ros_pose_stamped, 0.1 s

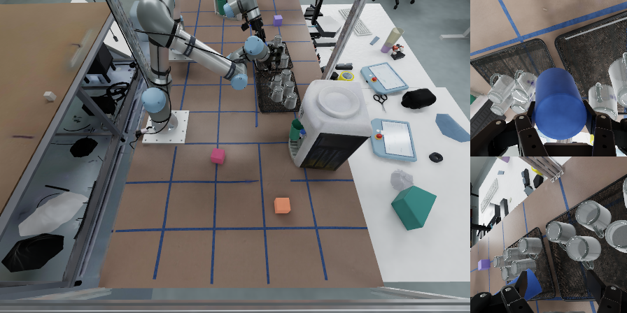R 639 -79 226, 43 55 -71, -17 -73 -66, 78. L 604 140 180, 37 -42 -83, 34 89 -30, 60. Camera 432 -1123 1004, -2 48 -88, 100 0 -2
right_pose: {position: {x: 0.6388, y: -0.0794, z: 0.2260}, orientation: {x: -0.912, y: 0.161, z: -0.180, w: 0.332}}
right_gripper: {position: 0.0782}
left_pose: {position: {x: 0.6038, y: 0.1396, z: 0.1802}, orientation: {x: 0.134, y: 0.947, z: -0.190, w: 0.220}}
left_gripper: {position: 0.0600}

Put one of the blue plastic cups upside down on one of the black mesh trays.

right_pose: {position: {x: 0.6431, y: -0.1023, z: 0.2200}, orientation: {x: -0.919, y: 0.121, z: -0.252, w: 0.279}}
right_gripper: {position: 0.0776}
left_pose: {position: {x: 0.6139, y: 0.1521, z: 0.1642}, orientation: {x: 0.140, y: 0.977, z: -0.104, w: 0.122}}
left_gripper: {position: 0.0207}
